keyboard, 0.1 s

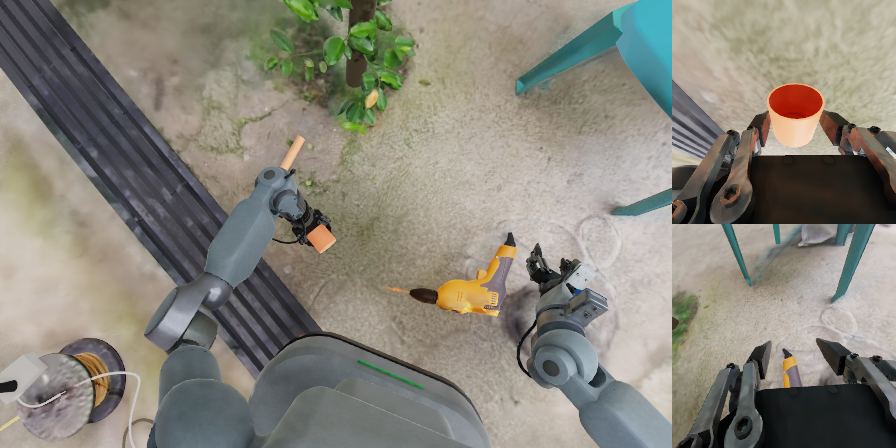R 369 954 14, 24 76 61, 85 14 -51, 66. L -184 1151 62, 21 91 -35, 77 6 63, 61. Camera 1189, -12 99 9, 99 12 0

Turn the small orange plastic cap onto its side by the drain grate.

L> a1 f2 x41
